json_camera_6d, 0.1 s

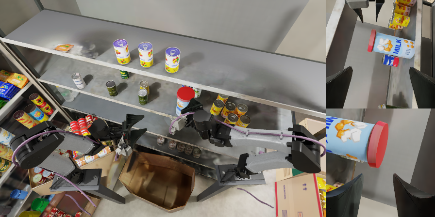R 140 -20 824, -37 -58 73, -14 -74 -66, 45. L -95 76 803, 99 -11 4, 6 74 67, 87. Camera 1199, 0 -55 -83
{"right": {"position": [0.140, -0.020, 0.824], "rotation": [-0.919, 0.345, -0.189, -0.140, -0.737, -0.661], "gripper": 0.045}, "left": {"position": [-0.095, 0.076, 0.803], "rotation": [0.102, 0.661, -0.743, 0.060, 0.742, 0.668], "gripper": 0.087}}

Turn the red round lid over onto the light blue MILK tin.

{"right": {"position": [0.149, -0.012, 0.816], "rotation": [-0.927, 0.322, -0.193, -0.118, -0.738, -0.664], "gripper": 0.046}, "left": {"position": [-0.095, 0.076, 0.803], "rotation": [0.102, 0.662, -0.743, 0.061, 0.741, 0.669], "gripper": 0.087}}
